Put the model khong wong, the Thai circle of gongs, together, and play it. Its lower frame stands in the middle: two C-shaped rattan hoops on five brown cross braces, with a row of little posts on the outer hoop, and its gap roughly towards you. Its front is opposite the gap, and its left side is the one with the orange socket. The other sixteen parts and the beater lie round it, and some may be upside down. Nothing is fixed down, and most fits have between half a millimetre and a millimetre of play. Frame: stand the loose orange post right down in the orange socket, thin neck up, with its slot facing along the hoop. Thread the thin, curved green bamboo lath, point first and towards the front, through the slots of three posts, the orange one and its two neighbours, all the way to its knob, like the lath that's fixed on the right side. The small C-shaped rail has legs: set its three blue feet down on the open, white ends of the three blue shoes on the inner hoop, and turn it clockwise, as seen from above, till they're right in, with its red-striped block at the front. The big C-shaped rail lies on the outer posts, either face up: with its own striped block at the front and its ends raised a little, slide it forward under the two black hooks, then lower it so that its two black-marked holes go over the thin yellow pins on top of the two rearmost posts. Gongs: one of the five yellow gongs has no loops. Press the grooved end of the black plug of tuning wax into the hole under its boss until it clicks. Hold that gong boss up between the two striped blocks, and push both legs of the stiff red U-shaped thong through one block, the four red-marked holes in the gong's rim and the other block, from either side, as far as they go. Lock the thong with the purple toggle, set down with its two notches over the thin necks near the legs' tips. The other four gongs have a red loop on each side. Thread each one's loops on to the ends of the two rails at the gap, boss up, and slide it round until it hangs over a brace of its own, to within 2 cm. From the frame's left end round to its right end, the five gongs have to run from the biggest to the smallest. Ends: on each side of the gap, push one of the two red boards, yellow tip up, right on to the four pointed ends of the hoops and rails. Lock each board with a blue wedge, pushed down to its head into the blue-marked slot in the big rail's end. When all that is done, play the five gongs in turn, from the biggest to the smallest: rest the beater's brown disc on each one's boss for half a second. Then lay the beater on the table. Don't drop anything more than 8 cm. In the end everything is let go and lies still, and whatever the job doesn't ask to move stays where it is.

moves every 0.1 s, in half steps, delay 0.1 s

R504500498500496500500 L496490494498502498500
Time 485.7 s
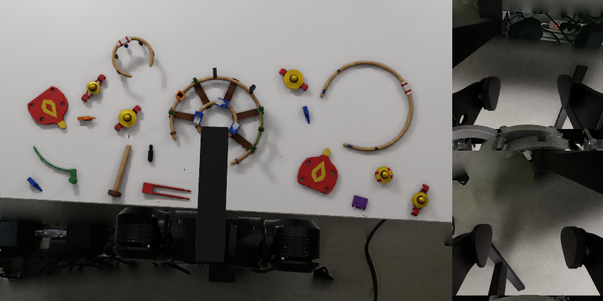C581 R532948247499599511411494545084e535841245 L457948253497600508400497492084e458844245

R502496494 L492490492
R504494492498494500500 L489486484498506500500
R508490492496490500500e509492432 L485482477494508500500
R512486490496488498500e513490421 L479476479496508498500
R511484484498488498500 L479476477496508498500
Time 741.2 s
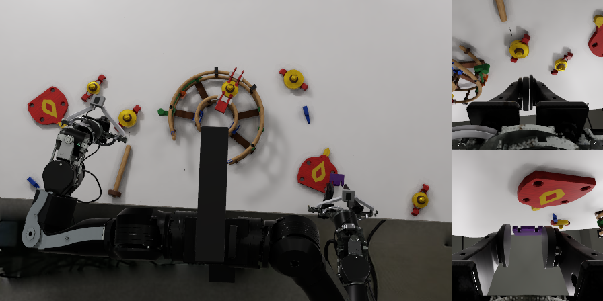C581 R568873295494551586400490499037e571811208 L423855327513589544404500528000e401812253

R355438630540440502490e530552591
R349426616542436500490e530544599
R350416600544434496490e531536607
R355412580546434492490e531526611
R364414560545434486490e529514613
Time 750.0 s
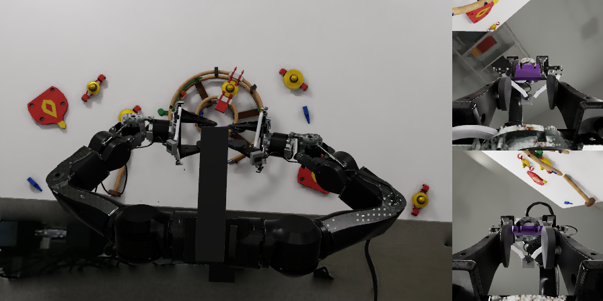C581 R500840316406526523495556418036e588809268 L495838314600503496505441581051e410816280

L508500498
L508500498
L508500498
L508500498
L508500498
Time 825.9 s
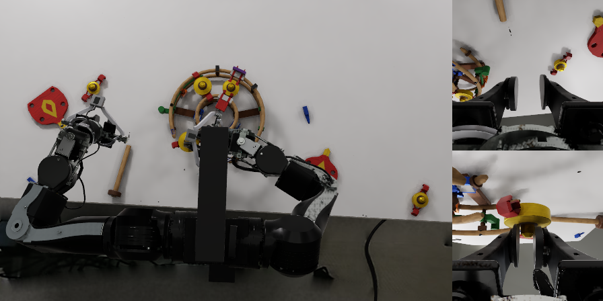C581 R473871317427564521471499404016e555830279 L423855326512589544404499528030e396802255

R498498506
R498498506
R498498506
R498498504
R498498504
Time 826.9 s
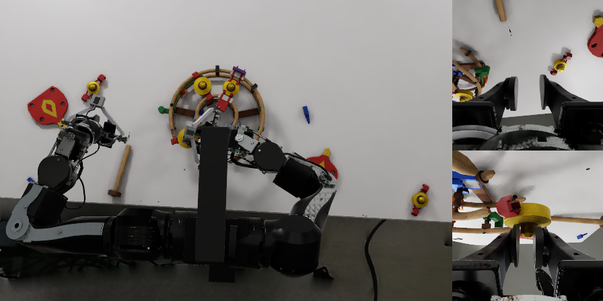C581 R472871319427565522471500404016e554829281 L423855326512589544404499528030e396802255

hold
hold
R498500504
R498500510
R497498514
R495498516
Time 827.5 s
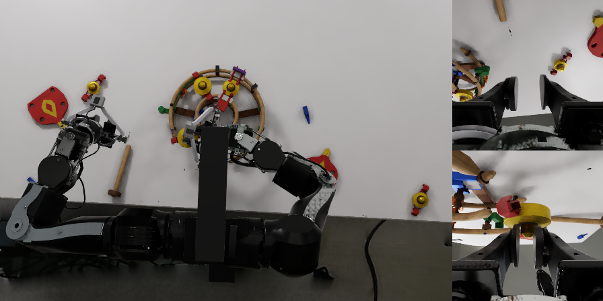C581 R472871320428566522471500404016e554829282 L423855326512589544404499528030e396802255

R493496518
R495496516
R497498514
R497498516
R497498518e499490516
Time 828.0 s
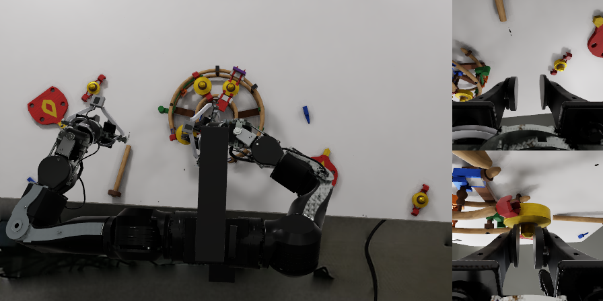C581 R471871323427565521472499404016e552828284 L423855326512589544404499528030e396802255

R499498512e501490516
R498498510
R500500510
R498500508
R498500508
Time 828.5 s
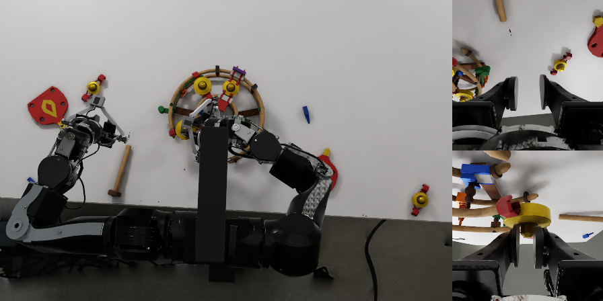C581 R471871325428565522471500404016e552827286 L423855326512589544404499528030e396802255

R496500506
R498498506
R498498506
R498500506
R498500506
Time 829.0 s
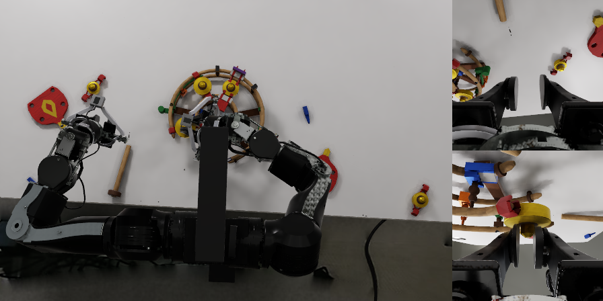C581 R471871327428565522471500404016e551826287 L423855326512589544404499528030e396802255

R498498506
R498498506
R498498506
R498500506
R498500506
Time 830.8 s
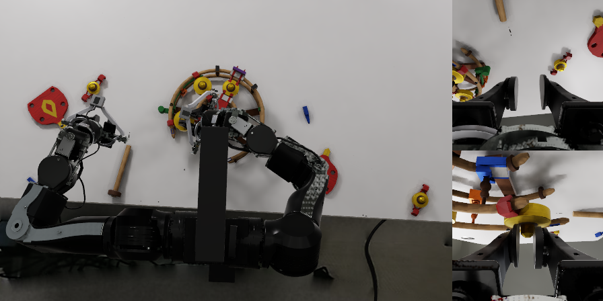C581 R470871332429565527464500407016e549826289 L423855326512589544404499528030e396802255

R497500514500518498490
R498500510500514500490
R498500510500514500490
R498500510500514500490
R498500510500514500490
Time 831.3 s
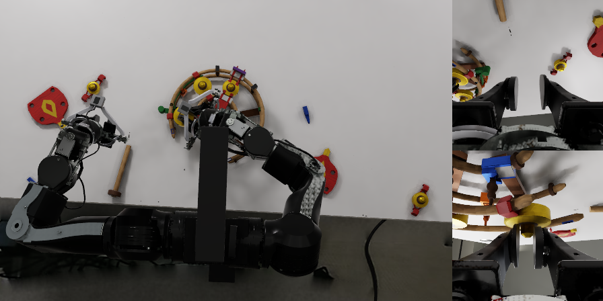C581 R470871335434565537450499413016e547827288 L423855326512589544404499528030e396802255

R500500508500512498490
R500500506500510498490
R500500506502510498490
R500502508502510500490
R500502506500508500490e500496506
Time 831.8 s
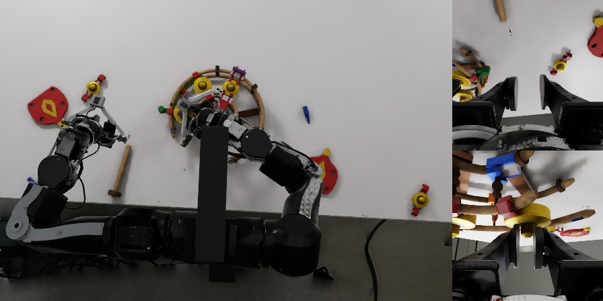C581 R470871337438565543442499418016e546828287 L423855326512589544404499528030e396802255

R500502506500508498490e500494508
R500500504
R502500504500504498490
R502502504500506498490
R502502504500506498490
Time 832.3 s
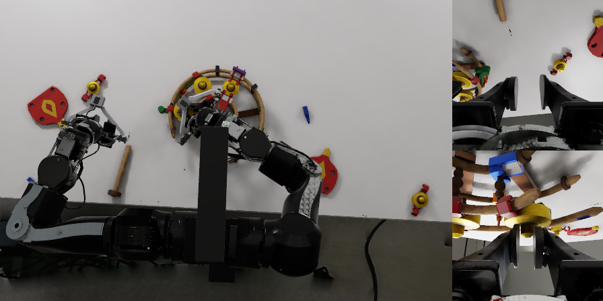C581 R470871339440565547438499422016e545828287 L423855326512589544404499528030e396802255

R500502502500506498490
R502502504498506498490
R500502504500506500490
R502502506500508500490
R500502506500508500490
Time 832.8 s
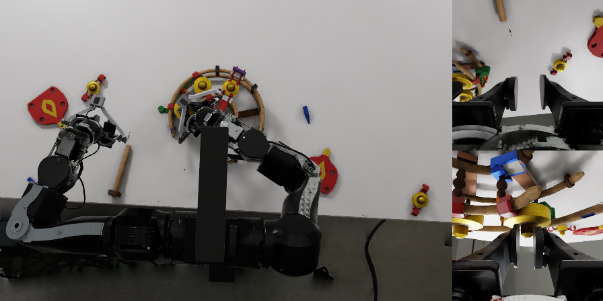C581 R470871340443566550434499425016e545828287 L423855326512589544404499528030e396802255

R500502504500506498490
hold
hold
hold
hold
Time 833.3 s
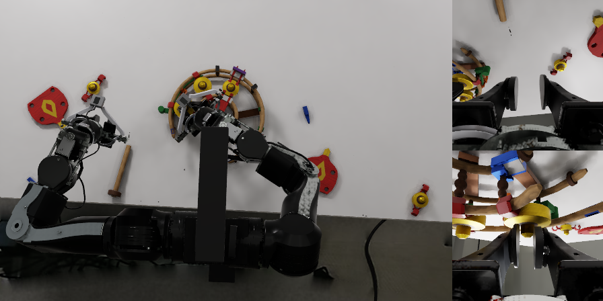C581 R470871341444566551432499427016e544828287 L423855326512589544404499528030e396802255

hold
hold
R500500500500500500516
R500500500500500500516
R500500500500500500513
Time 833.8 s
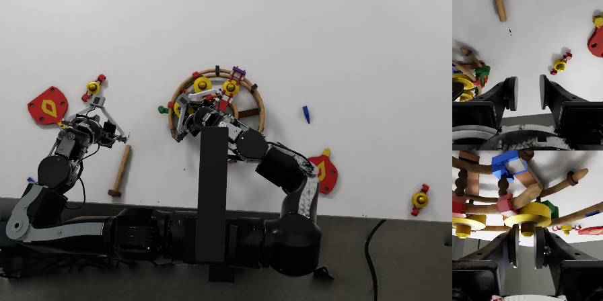C581 R470871341445566551432499427029e544828287 L423855326512589544404499528030e396802255

hold
hold
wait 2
R502490498
R504478496
R506468496
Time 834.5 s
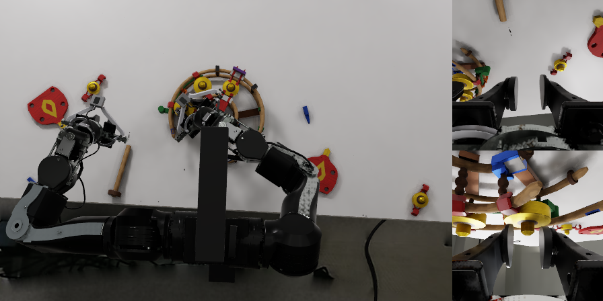C581 R470869340444566551432499427031e544828287 L423855326512589544404499528030e396802255

R510468498
R510468500
R508468498
R506470500
R506470500e517484515
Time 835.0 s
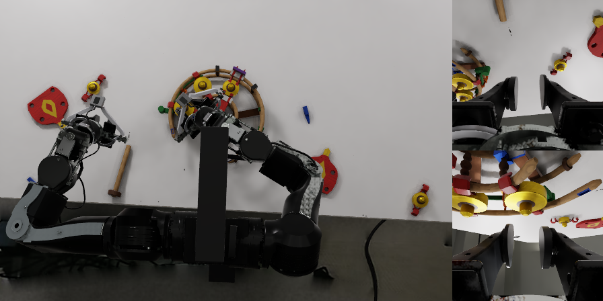C581 R471862339445566551432500427031e546827288 L423855326512589544404499528030e396802255

R506470500e517484517
R506468502
R506468500
R506466500
R506466500
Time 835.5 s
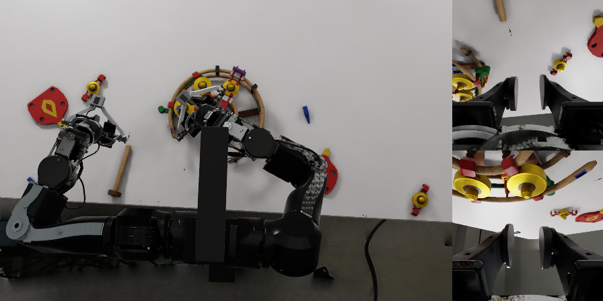C581 R472855339445566551432499427031e548824291 L423855326512589544404499528030e396802255

R504470502
R502470502500500502507
R502470502500500502507
R504466502
R504466502
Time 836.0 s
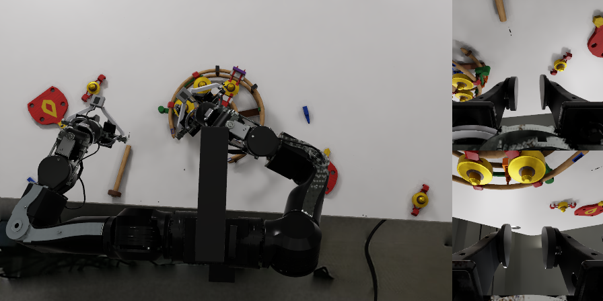C581 R472848339444565551432499427037e549822293 L423855326512589544404499528030e396802255

R502464502
R502466502
R500470502e507480518
R500482502e507484514
R504492502
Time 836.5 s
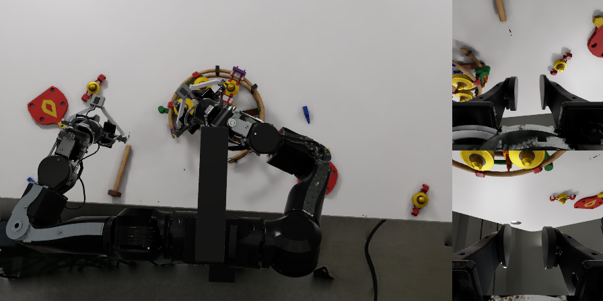C581 R472842339444565552431499427037e549820296 L423855326512589544404499528030e396802255

hold
hold
hold
R504502498498502500500e504502498
R516506505494508506500e507510488
R532512511489518512500e517522471
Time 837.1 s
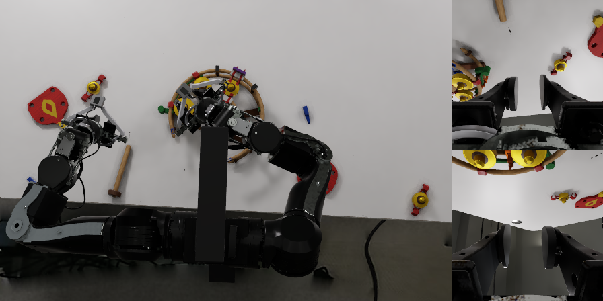C581 R473841340444565552430498428037e551820294 L423855326512589544404499528030e396802255

R557524516483530519500e524534453
R577536515477540523500e529542437
R601550514473548523500e535546420
R626562509473556523500e538544408
R650572502473562521500e542540394
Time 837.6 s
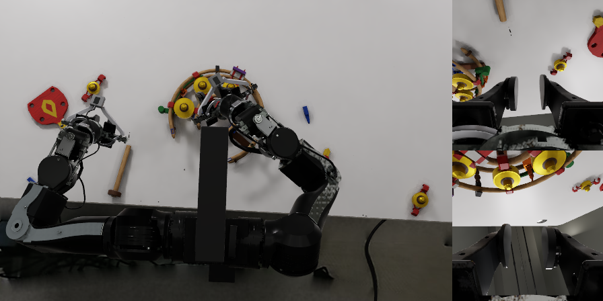C581 R492847345451563560414473457037e557827281 L423855326512589544404499528030e396802255

R674582487473564515500e543532386
R691584470474566511500e541522382
R704582451476566505500e541510380
R707572433478564499500e541498382
R705560421482560495500e537488388
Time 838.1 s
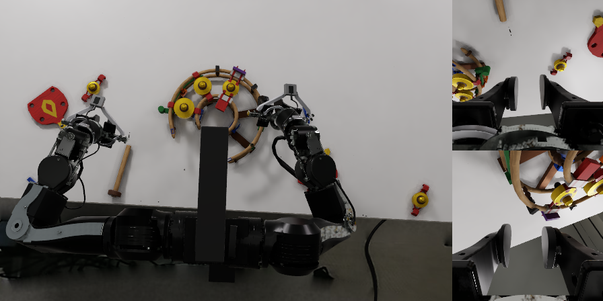C581 R537863340480571568408462513037e566831257 L423855326512589544404499528030e396802255

R693544414486554491500e534480396
R676530411486548489500e530474409
R653516416489540486500e525472423
R625504429491532486500e521474439
R590500442494522490500e516478455
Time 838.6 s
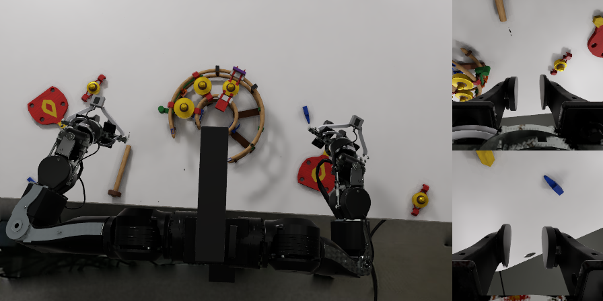C581 R577868323512576564418472549037e573827238 L423855326512589544404499528030e396802255

R555500464496514494500e509484472
R523502481498506496500e503492486
R506502492
R502500496
hold
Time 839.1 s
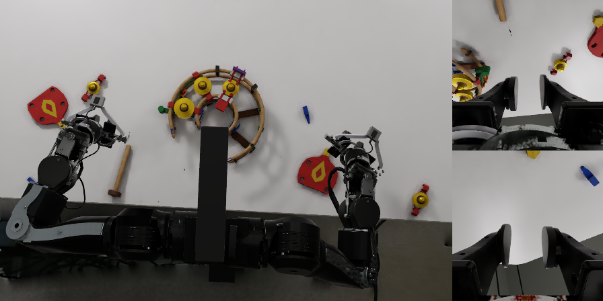C581 R583868319518577562420475554037e575824233 L423855326512589544404499528030e396802255

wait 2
R512506492e504496494
R537520470496498494500e513482481
R570536439490496488500e525464465
R602546406483494483500e536444450
R625542383481494481500e544426446
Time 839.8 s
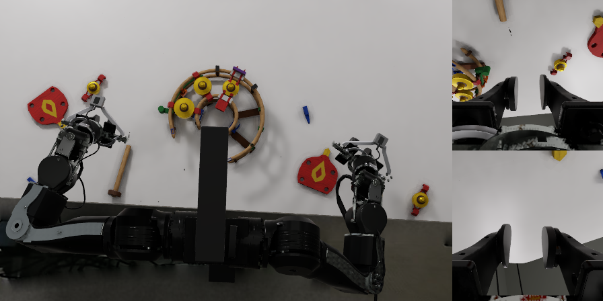C581 R594872311520577561416481552037e579818228 L423855326512589544404499528030e396802255

R637528370483494481500e548412450
R641506370485492481500e546402458
R633484380487492483500e545402472
R618466399491492486500e539408486
R597458424496492488500e532420497
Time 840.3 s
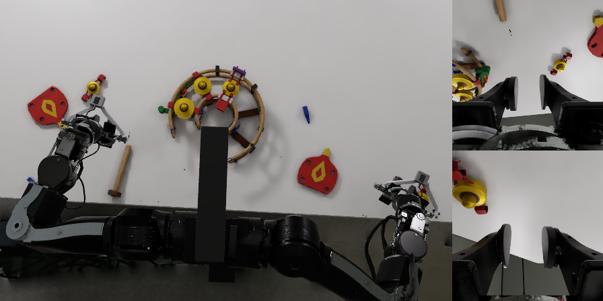C581 R624872286526577559411495546037e588800220 L423855326512589544404499528030e396802255

R574460445496494490500e524438503
R545474466496496494500e514460505
R521490483e506482504
R506498492
R502500496
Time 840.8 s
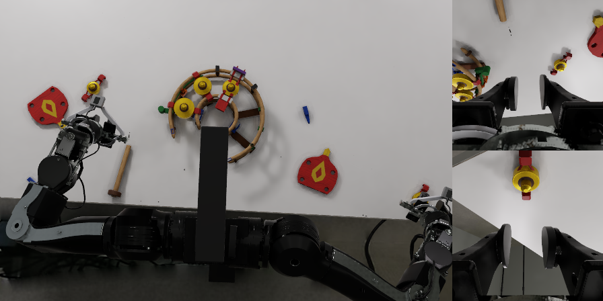C581 R634866279527577558410499543037e592790220 L423855326512589544404499528030e396802255

hold
hold
hold
R502508498e498506502
R504528494e496522508
R504550494e495538516
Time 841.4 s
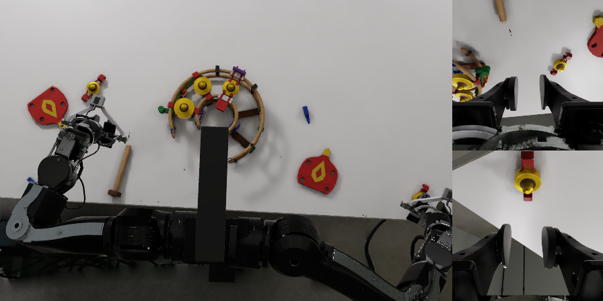C581 R634867278527577558410500543037e592792221 L423855326512589544404499528030e396802255

R500564500e493550522
R494560508e493548526
R493540514e495536522
R495518514e497518512
R496506508
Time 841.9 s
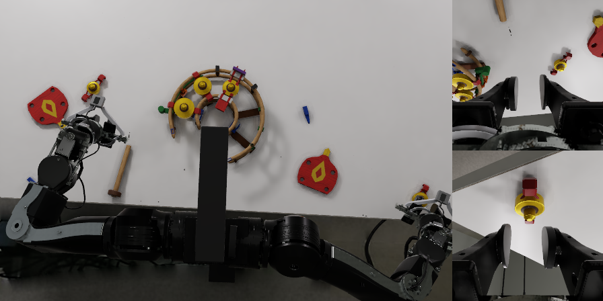C581 R634878279528577558410499544037e591799225 L423855326512589544404499528030e396802255

R498504502
R498504498
R498504498
R496504498
R498504498
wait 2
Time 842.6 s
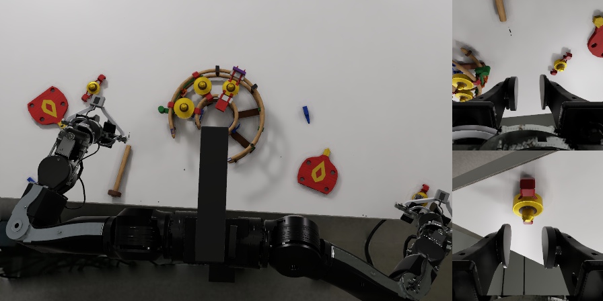C581 R634879279527577558410499544037e591800225 L423855326512589544404499528030e396802255

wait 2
R500504502
R500510502
R498512504
R498512504
R500510504502498502500
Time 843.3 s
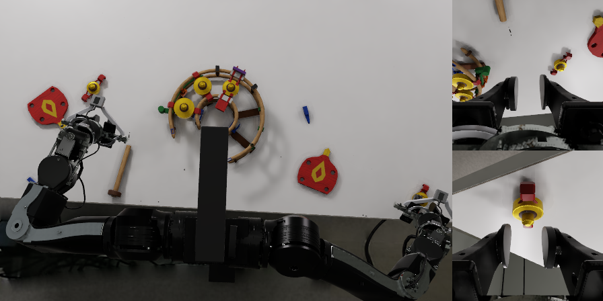C581 R634881279527577558410499543037e591801226 L423855326512589544404499528030e396802255

R500508504
R502508502
R500506504
R500506502
R500506504
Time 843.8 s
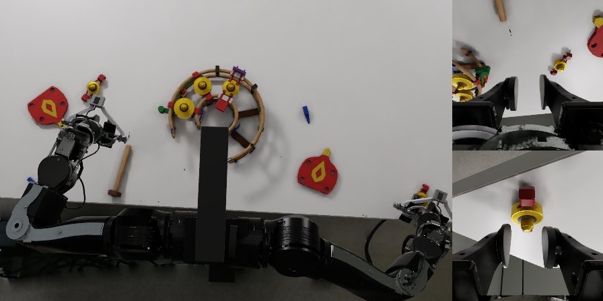C581 R634882279526577559410499543037e590803227 L423855326512589544404499528030e396802255

R500506502
R500504502
R500504502
R500506502
R500506502
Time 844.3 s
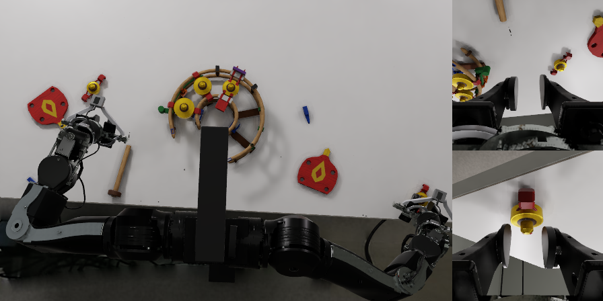C581 R634884280526577559410499543037e590805228 L423855326512589544404499528030e396802255

R500506502
R500504502
R500504502
R500504502
R500504502e504496508
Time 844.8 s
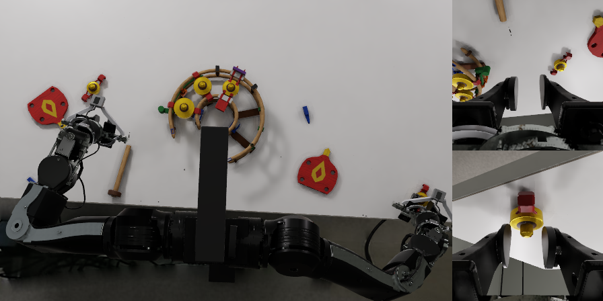C581 R634885280526576559410499543037e590806229 L423855326512589544404499528030e396802255

Re506494506
hold
R504496502500500498462
R504498500500500498462
R500500500500500500476
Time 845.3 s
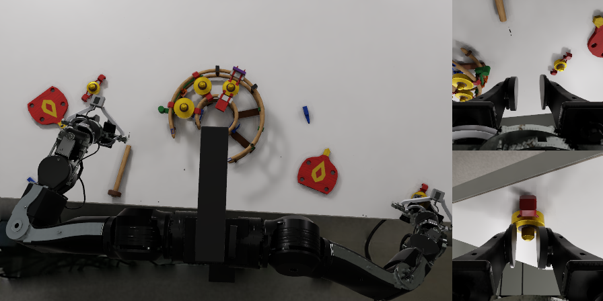C581 R634885280527576559409499542016e590805229 L423855326512589544404499528030e396802255

R500500500500500500485
R500500500500500500485
R500500500500500500485
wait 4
R498488498
R498476496
R500468494
R504464494
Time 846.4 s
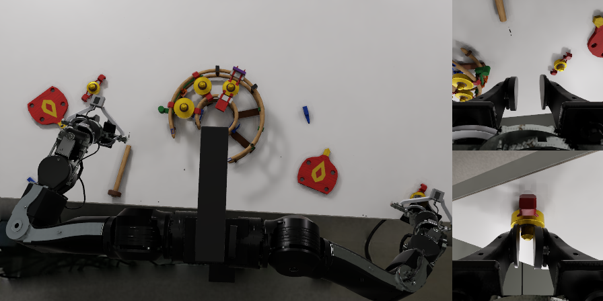C581 R633883280526577559410498543016e591802228 L423855326512589544404499528030e396802255

R502464492
R502472494
R502474494
R502470494
R500464496
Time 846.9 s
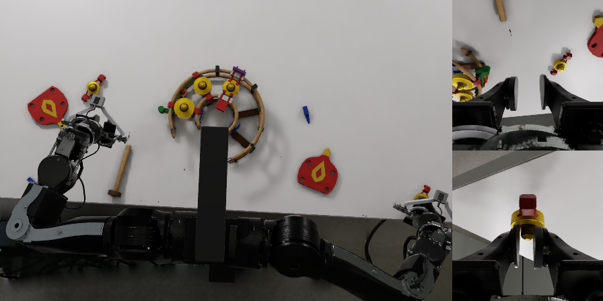C581 R632876278526577559410498543016e592795224 L423855326512589544404499528030e396802255

R502464494e499478480
R500466494e495484476
R502474496
R498490492
R500498496
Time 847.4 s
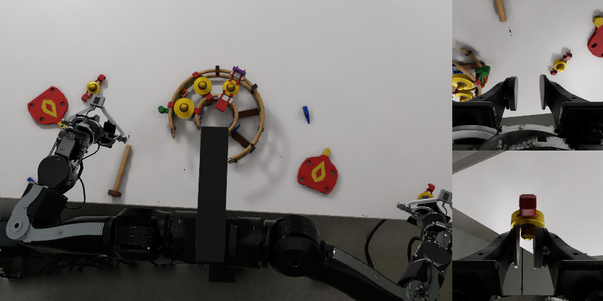C581 R632870278526577559409499542016e593791221 L423855326512589544404499528030e396802255

R502498500
R502496502
R502496502
R502496502
hold
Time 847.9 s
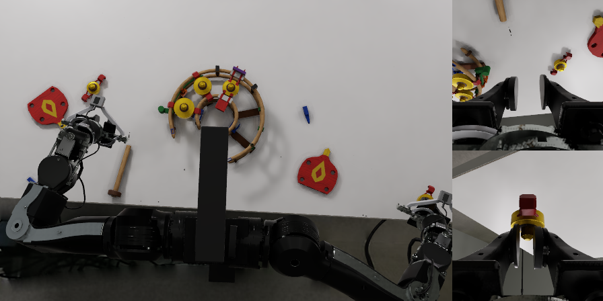C581 R632869277526577559409499542016e592790221 L423855326512589544404499528030e396802255

hold
hold
R498504502e496508498
R494514504500506498490e488526491
R488528506498514494490e471552481
R481532521500520494490e455580480
